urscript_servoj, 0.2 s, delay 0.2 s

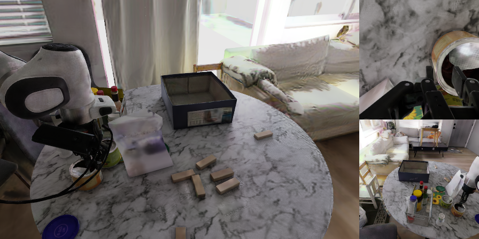R joints -2 9 -2 -142 2 152 -27, 476 -37 85, -1 0 -100, -34 94 1, 28. Camera 242 -517 571, 67 48 -57, 59 -81 1
servoj([-0.0395, 0.1592, -0.0349, -2.4735, 0.0303, 2.6538, -0.4637])
rq_move(174)

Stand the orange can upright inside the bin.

servoj([-0.0422, 0.2013, -0.0313, -2.4748, 0.0375, 2.7016, -0.4696])
rq_move(173)
